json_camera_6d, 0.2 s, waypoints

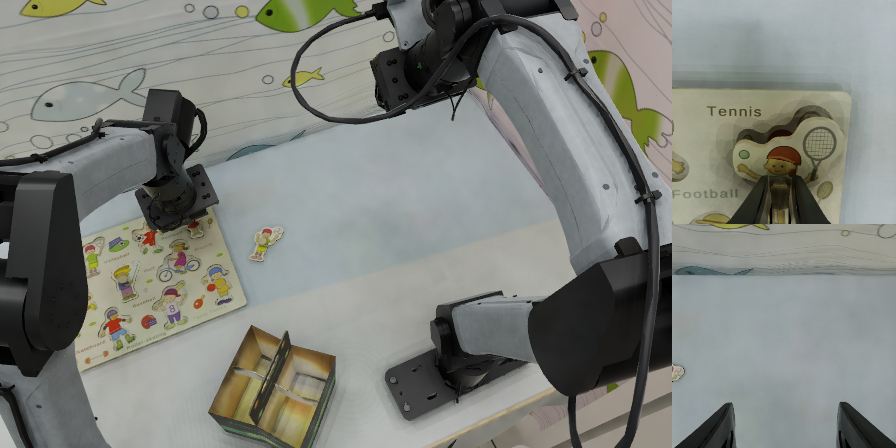R 79 -165 637, -23 0 97, 91 -34 22, 50. L -230 -13 809, -5 31 95, 89 -42 18, 11. Camera 709, 0 -53 -85
{"right": {"position": [0.079, -0.165, 0.637], "rotation": [-0.332, -0.940, -0.076, 0.914, -0.341, 0.220], "gripper": 0.050}, "left": {"position": [-0.230, -0.013, 0.809], "rotation": [-0.455, -0.855, 0.249, 0.889, -0.419, 0.184], "gripper": 0.011}}

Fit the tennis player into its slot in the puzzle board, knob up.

{"right": {"position": [0.079, -0.165, 0.637], "rotation": [-0.332, -0.940, -0.076, 0.914, -0.341, 0.220], "gripper": 0.050}, "left": {"position": [-0.229, -0.010, 0.811], "rotation": [-0.455, -0.852, 0.258, 0.889, -0.418, 0.187], "gripper": 0.025}}
